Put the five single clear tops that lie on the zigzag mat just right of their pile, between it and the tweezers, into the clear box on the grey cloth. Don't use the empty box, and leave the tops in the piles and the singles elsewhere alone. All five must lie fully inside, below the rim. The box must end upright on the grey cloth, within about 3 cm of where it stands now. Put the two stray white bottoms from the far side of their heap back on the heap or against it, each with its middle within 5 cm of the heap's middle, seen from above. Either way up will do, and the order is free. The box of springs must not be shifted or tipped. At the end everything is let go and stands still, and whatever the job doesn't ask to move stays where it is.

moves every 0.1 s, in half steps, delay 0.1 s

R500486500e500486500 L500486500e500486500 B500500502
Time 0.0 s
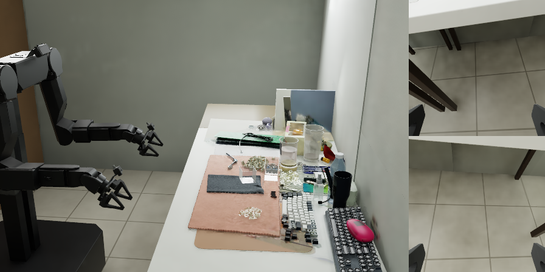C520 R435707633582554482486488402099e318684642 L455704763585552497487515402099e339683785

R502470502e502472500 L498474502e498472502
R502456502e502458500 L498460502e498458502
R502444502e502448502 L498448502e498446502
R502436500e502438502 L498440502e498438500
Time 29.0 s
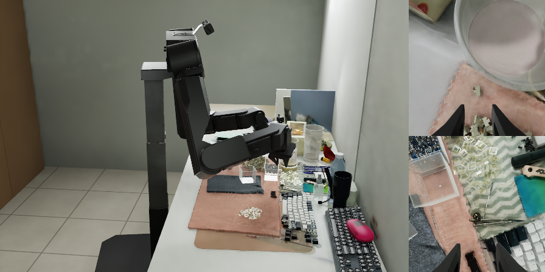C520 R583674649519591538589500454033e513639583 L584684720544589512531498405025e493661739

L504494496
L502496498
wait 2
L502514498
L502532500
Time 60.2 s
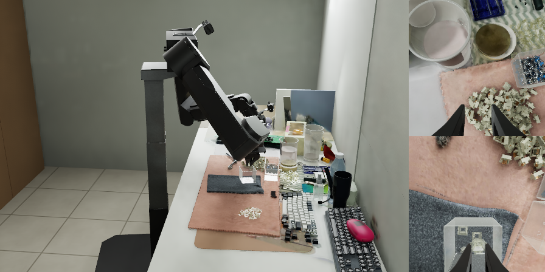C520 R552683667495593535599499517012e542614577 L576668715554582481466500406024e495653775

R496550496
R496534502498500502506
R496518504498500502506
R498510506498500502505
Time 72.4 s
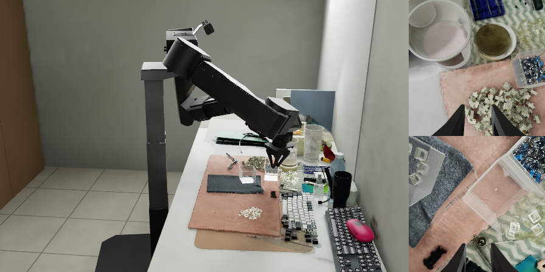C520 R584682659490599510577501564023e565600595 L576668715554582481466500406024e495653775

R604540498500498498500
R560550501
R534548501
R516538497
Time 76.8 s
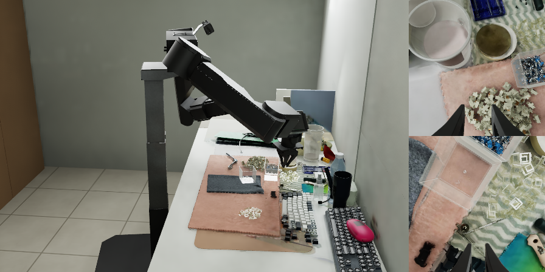C520 R582680659495599514593499536012e558604589 L576668715554582481466500406024e495653775

R375480529510520503500
R371480528512520505500
R388486524510518505500
R404490521510514503500e448540478
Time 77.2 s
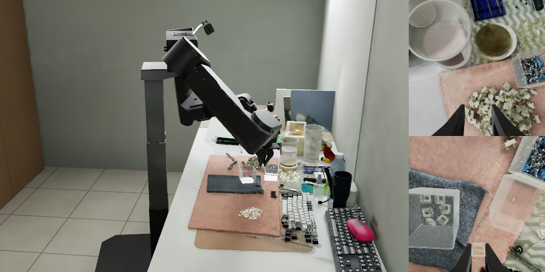C520 R563681663496598517598500521012e550611582 L576668715554582481466500406024e495653775

R437496515506506500500e461532487
R455502507
R486496503
R494490504
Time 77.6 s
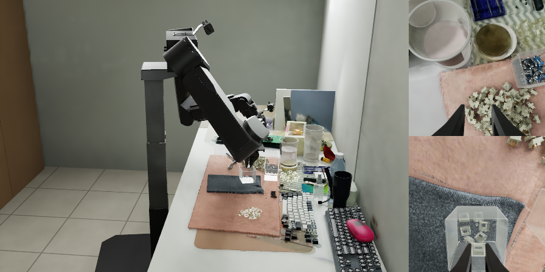C520 R552683665496598519599501516012e544617581 L576668715554582481466500406024e495653775

R494488504
R496488504
R496490502
R500494498
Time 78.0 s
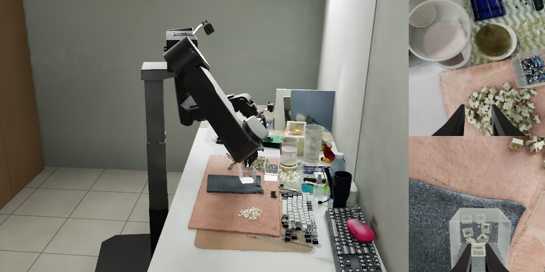C520 R551682665496598520599500517012e543617580 L576668715554582481466500406024e495653775

R500496498
hold
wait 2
R500514500
R502532500
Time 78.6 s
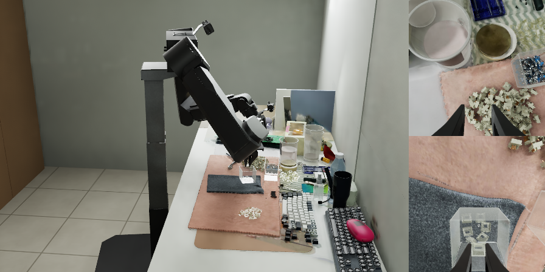C520 R551682666497598521599500517012e543617580 L576668715554582481466500406024e495653775

R502542498
R506546496
R504532500498502502506
R500518504498500502506
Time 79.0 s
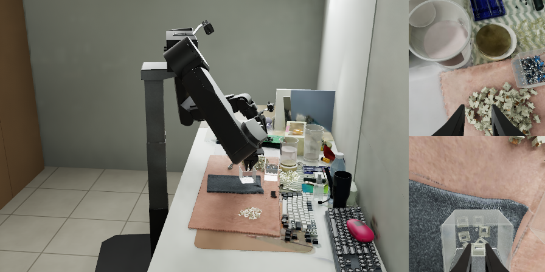C520 R552687665497598521599499516013e542618580 L576668715554582481466500406024e495653775

R502508504498500502505
R502508504
R502508506
R502508506
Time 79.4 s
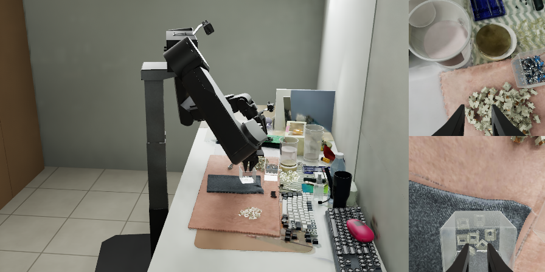C520 R551688665497598521599500516017e542619581 L576668715554582481466500406024e495653775

R506490504
R510472501
R510444501512500501500
R514422499524500500500
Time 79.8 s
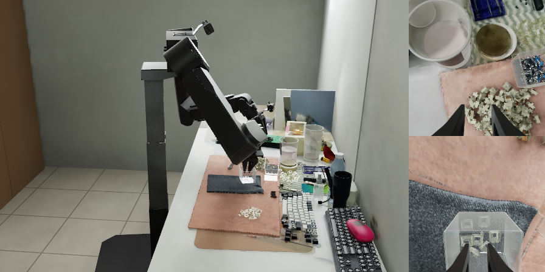C520 R550687666493597522599504516017e541617579 L576668715554582481466500406024e495653775

R518414475528500496500
R517424455526500496500
R511444459518502499500
R512456471512502497500
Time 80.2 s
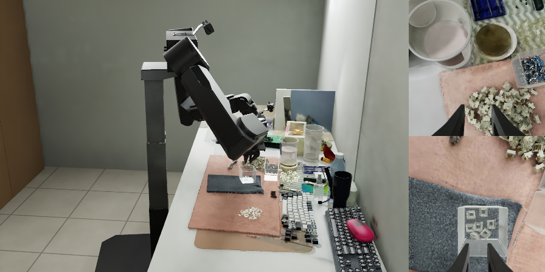C520 R551675659492592538599502516017e538610571 L576668715554582481466500406024e495653775

R509470491508500497500
R508478497
R506482498
R508482499
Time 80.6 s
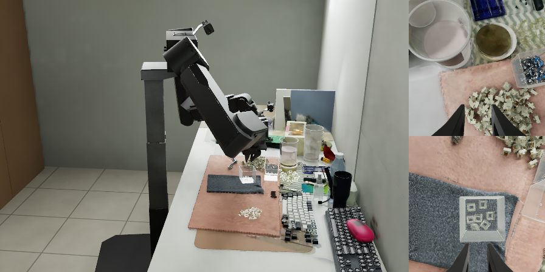C520 R551674659492591541599502516017e536607568 L576668715554582481466500406024e495653775

R506482498
R508482499
R506486498
R504492500
R500496500
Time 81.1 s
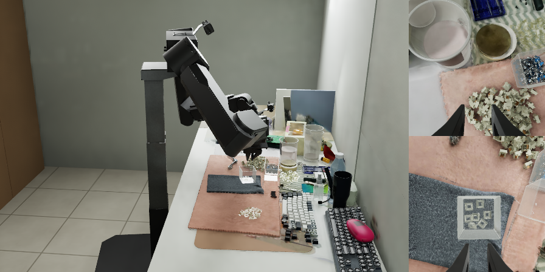C520 R552672659493591542599501516017e536606568 L576668715554582481466500406024e495653775

R500496500
hold
hold
hold
hold
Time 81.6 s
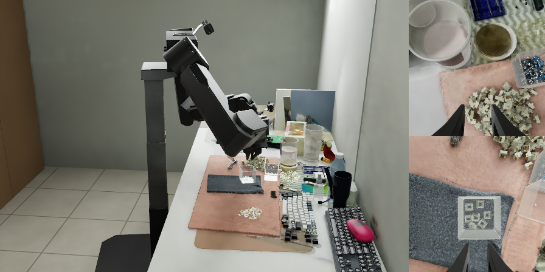C520 R552672659493591542599501516017e536606568 L576668715554582481466500406024e495653775

hold
hold
hold
hold
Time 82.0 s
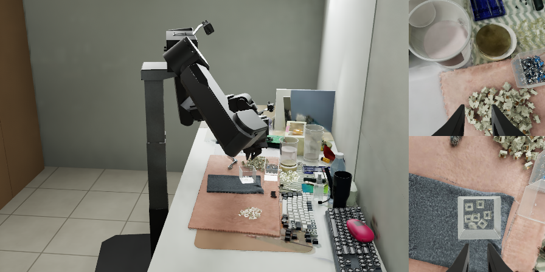C520 R552672659493591542599500516017e536606568 L576668715554582481466500406024e495653775

hold
hold
hold
hold
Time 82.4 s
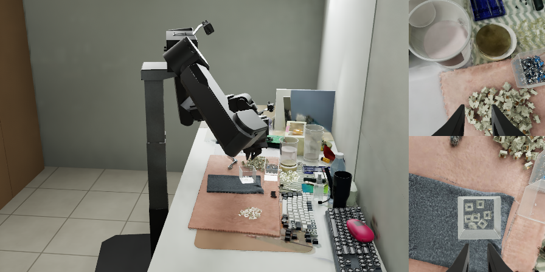C520 R552672659493591542599501516017e536606568 L576668715554582481466500406024e495653775

hold
hold
hold
hold
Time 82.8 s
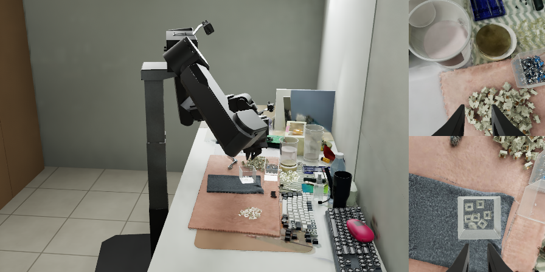C520 R552672659493591542599501516017e536606568 L576668715554582481466500406024e495653775

done
